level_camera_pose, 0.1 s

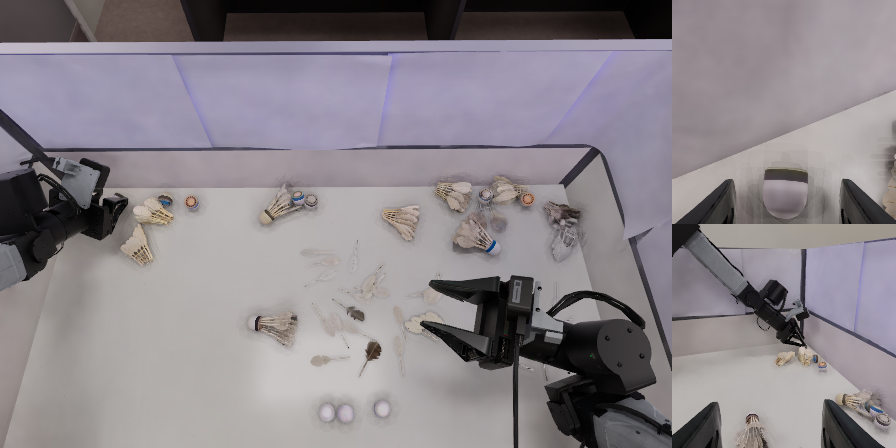R 127 525 135, -96 -10 28, 28 0 96, 50. L -426 719 392, 19 65 74, 94 11 -33, 50. Camera 763, 0 90 43, 100 0 0
R532631284404490528528500596050 L394680348519565574594511467050

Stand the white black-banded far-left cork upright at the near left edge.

L393683349519564574594512467050
